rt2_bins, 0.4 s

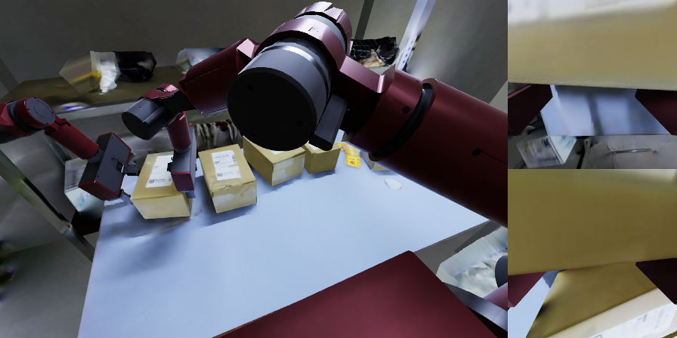R 595 -19 90, 20 0 -98, 95 -25 20, 92. L 635 138 87, 13 -30 -95, -95 24 -21, 91. Base. Head -22 42. Camera 90 -22 556, 70 -27 -66, -36 -93 0

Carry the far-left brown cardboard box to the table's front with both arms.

0 129 128 135 128 128 128 1 128 128 135 128 128 129 1 128 128 128 128 128
